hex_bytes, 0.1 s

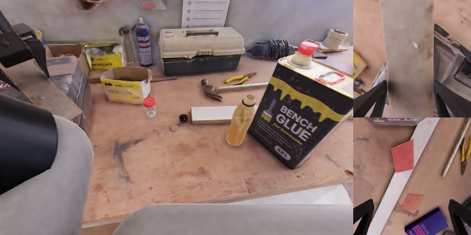R 449 118 407, -20 98 9, -48 -18 86, 89. L -309 206 318, 5 100 3, -68 6 -73, 56. Base. Camera 439, 0 71 70, 100 0 0

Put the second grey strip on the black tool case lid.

80080080080080080003076F82C7ED83C818717D35800800800
